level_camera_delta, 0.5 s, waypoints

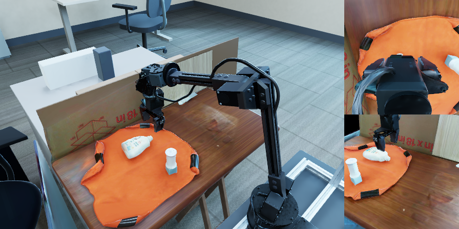R -60 440 548, 0 100 0, 60 0 -80, 55. Camera 521, 0 60 80, 100 1 0

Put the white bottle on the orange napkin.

done
